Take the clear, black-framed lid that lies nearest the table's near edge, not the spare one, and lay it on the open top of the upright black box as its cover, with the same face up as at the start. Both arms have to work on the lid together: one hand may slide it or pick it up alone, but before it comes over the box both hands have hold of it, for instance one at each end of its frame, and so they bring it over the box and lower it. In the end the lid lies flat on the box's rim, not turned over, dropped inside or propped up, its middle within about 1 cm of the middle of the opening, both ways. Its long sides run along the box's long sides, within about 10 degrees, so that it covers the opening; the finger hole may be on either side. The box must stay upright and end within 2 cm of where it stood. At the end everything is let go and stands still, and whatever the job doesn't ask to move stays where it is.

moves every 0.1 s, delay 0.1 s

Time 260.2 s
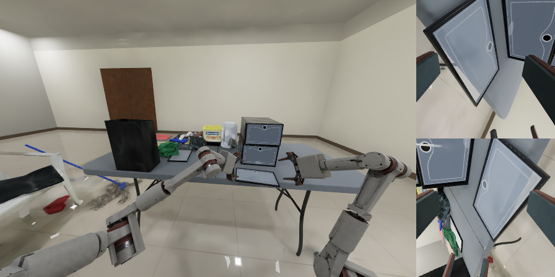C516 R588577397475552581515585450078e592619317 L542582406557552563533415540074e429592334 E500517

R499511499504498502491 L499509499503502497495
R498512499507497503491 L501509499506503495495
R498517498507497504493e498529471 L500514499506503494500
R497516498507497503500e498528469 L500514498505503494500
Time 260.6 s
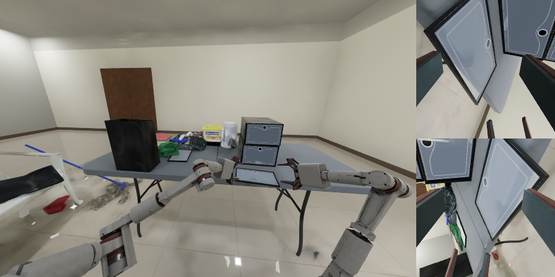C516 R587582396470543585513590459070e589628309 L543586406563543565528410533070e424601331 E500517

R499512498503499501500 L499509499503502497500
R499511498504499502500 L499508499503502497495e497521488
R498511499508497503500 L500509498505503495495e496529483
R497517498506497504500 L500514498505503494500
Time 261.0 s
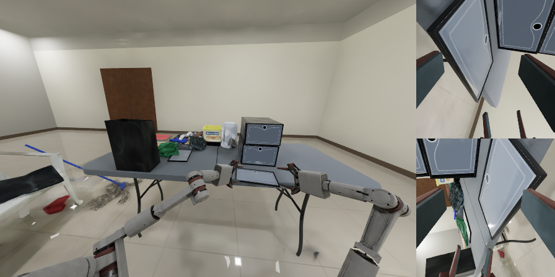C516 R586586396466533588511594469070e587637298 L543589405569534564523406525067e420611326 E500517

R497517498506498504500 L500513498505503494500
R498512499504499502500 L499510499503502497500
R499512499504498502491e499512478 L499510499503502497495
R498511499507497503491e497514472 L501509499505503495495e498523481
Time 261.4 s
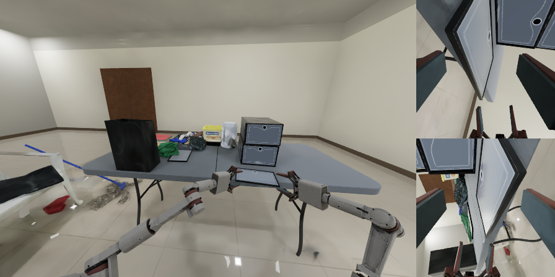C516 R585591395462524589508597478068e583644286 L543593405574524563516403517065e417621320 E500517

R498517498506498503494 L500513499505503494500e498525478
R498517498507498503500 L500513498505503494500
R498511498504498502500 L499509499503501497500
R498511499504498503493 L499509500503501496492
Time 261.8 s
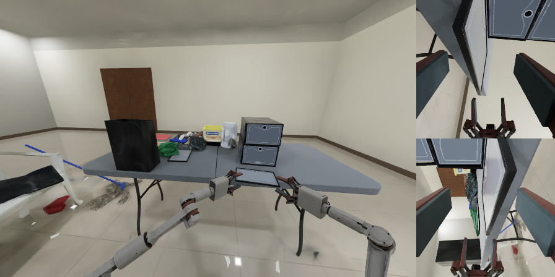C516 R585596395458513590505599489061e580649275 L543597404578512562509401509061e415629313 E500517

R498511501507498503493 L501510500505503495492
R498516500505498503495e501508478 L500512501504502496495
R500509502503499502488e506506486 L500508504503501497489
R501507505501499501488 L501505506502500498489
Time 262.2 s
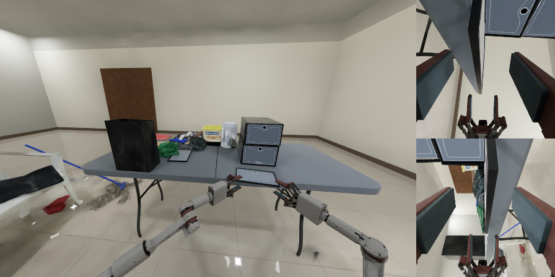C516 R584600395456503590501600497053e578651268 L544600404580503560502400502052e413633309 E500517

R501503506502500501481 L501503506501500498482
R501503506502500501488 L501503506501500498488
R500502503501500501461 L500502504501500500461
R500501501500500500467 L500501501500500500468
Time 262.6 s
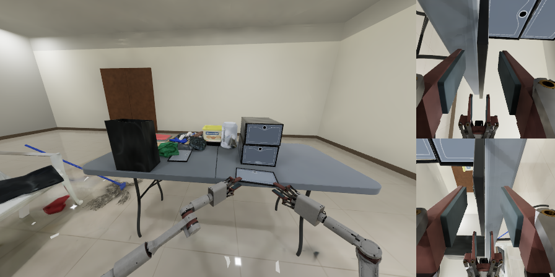C516 R585602397455500589500600500026e579652267 L544601407580500560499400500025e414634308 E500517

R500501500500500500481e505501498 L501500500500500500482e504502497
R500501500500500500492 L501500500500500500492
R500501500500500500492 L500500500500500500492
R500500500500500500492 L500500500500500500492
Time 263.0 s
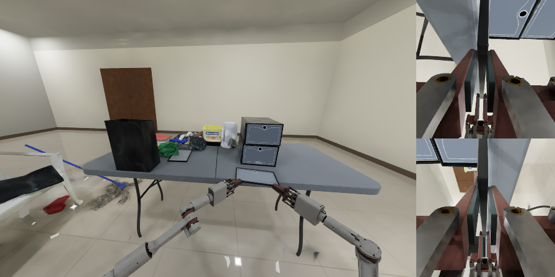C516 R585601398455499589500600501009e579652267 L544601407580499560500400499008e415634308 E500517

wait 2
R500497500 L500497500
R500494500 L500495500
R500481500 L500482500
R500470500 L500469500
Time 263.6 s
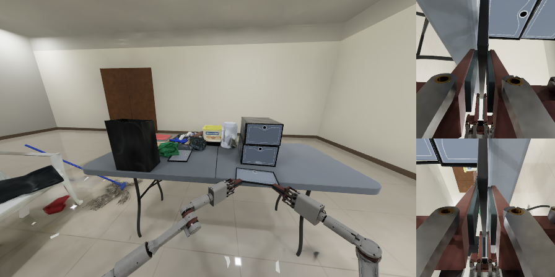C516 R585600398455500589500600500008e580652268 L544600407580500560500400500008e415633308 E500517

R500480500 L500478500
R501494500 L500494500
hold
hold
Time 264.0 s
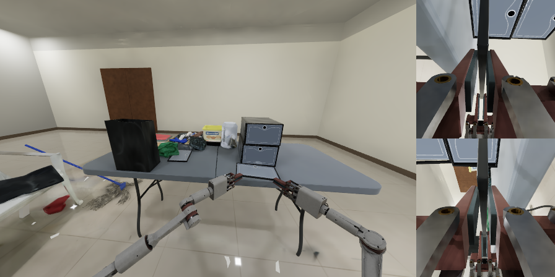C516 R585593398455499589500600501008e581651273 L544592407580500560500400499008e415631311 E500517

hold
B501505500
B502510500
B502515500
B503518500
B503520500
B503520500
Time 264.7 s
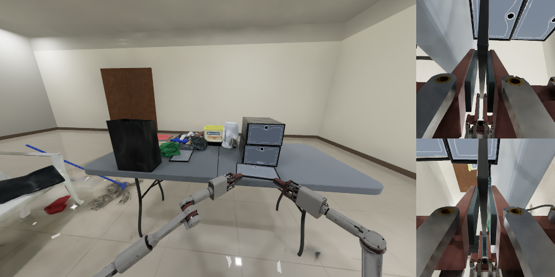C516 R585593398455499589500600501008e582651273 L544592407580500560500400499008e415631311 E500517

B503520500
B503520500
B503519500
B503519500
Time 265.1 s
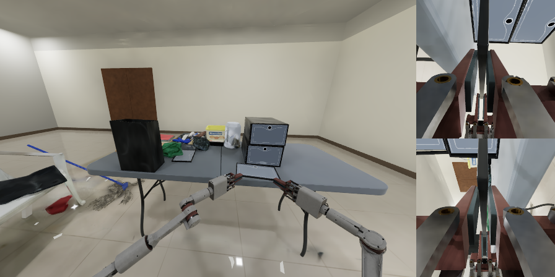C516 R585593398455499589500600501008e582651273 L544593407580500560500400499008e415631311 E500517

B503519500
B503519500
B503520500
B503520500
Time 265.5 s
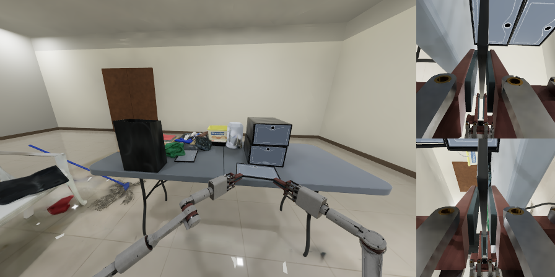C516 R585593398455499589500600501008e582651273 L544593407580500560500400499008e415631311 E500517

B503520500
B503520500
B503519500
B503519500
